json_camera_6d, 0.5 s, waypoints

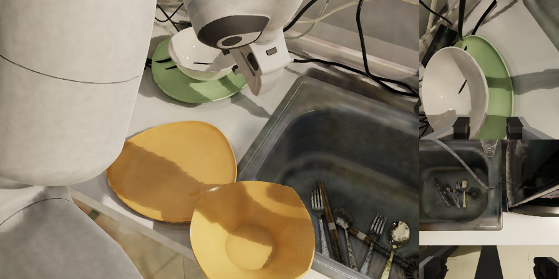R 448 66 458, 1 63 77, 86 39 -32, 78. L 45 -160 977, -24 29 93, 45 88 -16, 32. Camera 733, 1 -67 -74
{"right": {"position": [0.448, 0.066, 0.458], "rotation": [0.507, -0.669, 0.543, 0.862, 0.390, -0.324], "gripper": 0.078}, "left": {"position": [0.045, -0.160, 0.977], "rotation": [0.858, -0.381, 0.345, 0.453, 0.877, -0.157], "gripper": 0.032}}

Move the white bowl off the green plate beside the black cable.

{"right": {"position": [0.448, 0.066, 0.458], "rotation": [0.507, -0.669, 0.543, 0.862, 0.390, -0.324], "gripper": 0.078}, "left": {"position": [0.037, -0.149, 1.023], "rotation": [0.862, -0.375, 0.342, 0.446, 0.881, -0.157], "gripper": 0.032}}
